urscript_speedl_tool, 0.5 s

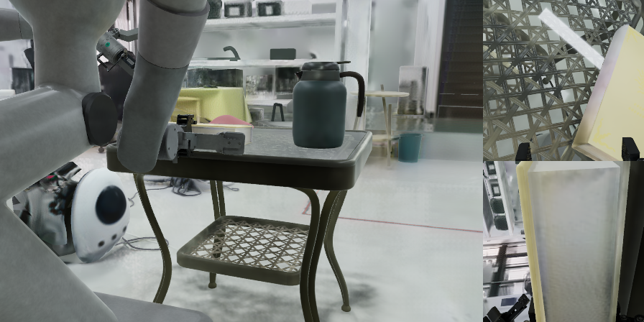R -112 114 952, 17 7 98, -2 100 -7, 47. L -228 17 1174, 74 64 -18, 22 -49 -84, 70. Camera 500, 0 18 98, 100 0 0

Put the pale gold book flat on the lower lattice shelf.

speedl(in_tool([0.086, -0.004, -0.128, 0.12, 0.10, 0.00]), a=5) # right
rq_move(246) # right
speedl(in_tool([0.000, 0.000, 0.000, 0.00, 0.00, 0.00]), a=5) # left
rq_move(0) # left
